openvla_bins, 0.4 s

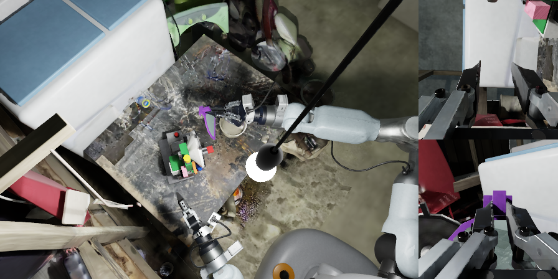R -4 -96 865, -100 -7 -7, 3 -87 50, 12. L -98 181 844, -53 -80 28, 2 33 95, 31. Camera 1099, 0 -33 -94

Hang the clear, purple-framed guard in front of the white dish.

134 158 100 139 73 119 0 128 128 128 128 128 128 85
